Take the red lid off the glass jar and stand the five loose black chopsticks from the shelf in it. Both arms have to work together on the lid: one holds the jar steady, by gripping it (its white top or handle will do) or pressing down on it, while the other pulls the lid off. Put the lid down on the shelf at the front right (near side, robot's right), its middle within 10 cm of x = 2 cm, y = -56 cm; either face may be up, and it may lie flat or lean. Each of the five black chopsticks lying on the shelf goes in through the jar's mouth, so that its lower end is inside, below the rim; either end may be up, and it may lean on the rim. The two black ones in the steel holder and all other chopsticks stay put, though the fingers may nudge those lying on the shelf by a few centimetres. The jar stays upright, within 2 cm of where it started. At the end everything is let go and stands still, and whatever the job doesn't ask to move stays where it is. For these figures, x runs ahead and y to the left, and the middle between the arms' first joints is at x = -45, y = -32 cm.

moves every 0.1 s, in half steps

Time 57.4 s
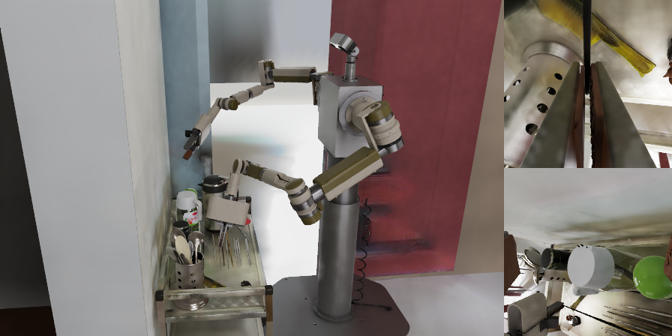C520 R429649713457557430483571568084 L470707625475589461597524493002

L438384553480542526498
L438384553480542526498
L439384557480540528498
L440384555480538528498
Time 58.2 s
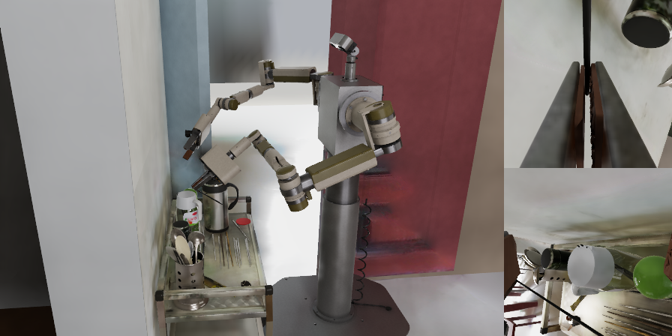C520 R429649713457557430483571568084 L445657648423554467560543432002

L455380558476532530498
L457378558474530530498
L461378562470530530498
L463378562468530530498
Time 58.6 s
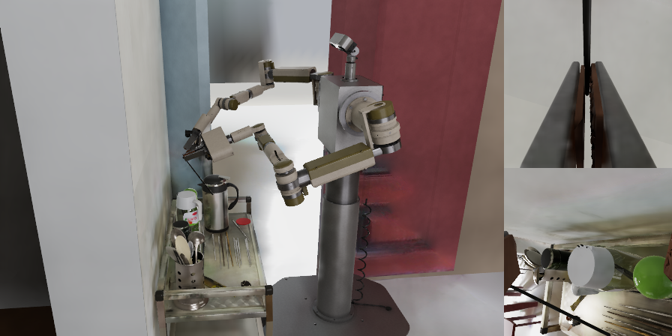C520 R429649713457557430483571568084 L437635659408532477535538415002

L465380562462530532498
L465382560456528536498
L474408548456524532498
L480432536458520530498
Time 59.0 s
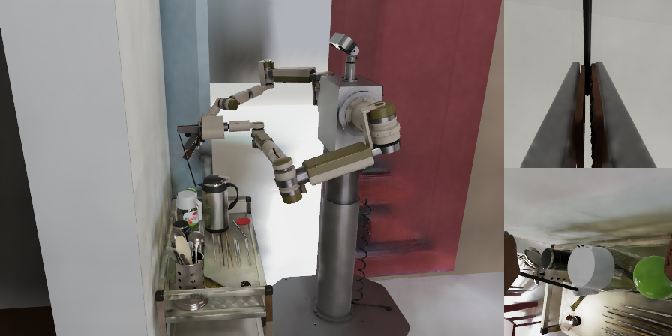C520 R429649713457557430483571568084 L430609674400500494506510401002

L490474520472512520498
L494510506484504510498
L498514502494502504498
L500506500
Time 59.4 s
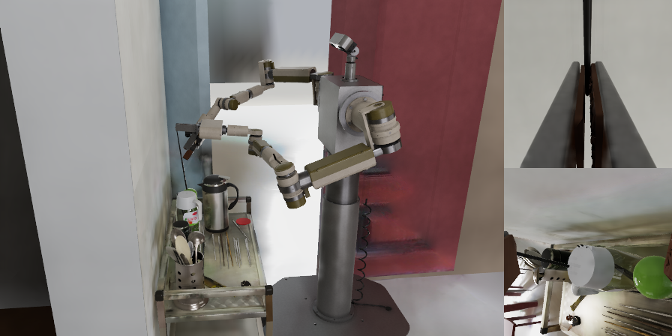C520 R429649713457557430483571568084 L428608675400493498502500400002

hold
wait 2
L504522500
L508544500
L508582500
